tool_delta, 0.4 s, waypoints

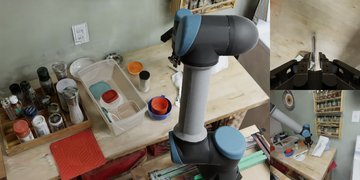R 206 1141 1087, 1 100 0, 69 -1 73, 19. Camera 1201, 0 78 63, 100 0 0

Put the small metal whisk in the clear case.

R498498533501500501499
